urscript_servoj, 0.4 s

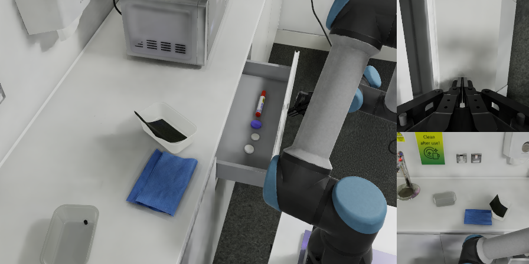R joints -281 -46 113 -141 -45 -21, 210 -548 -86, 73 5 -69, -68 -4 -73, 1. Camera 128 665 1041, 23 -65 -72, -94 -33 0
servoj([-4.8985, -0.8015, 1.9671, -2.4693, -0.7891, -0.3649])
rq_move(251)

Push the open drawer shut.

servoj([-4.7668, -0.7701, 1.9577, -2.6218, -0.7605, -0.1791])
rq_move(254)
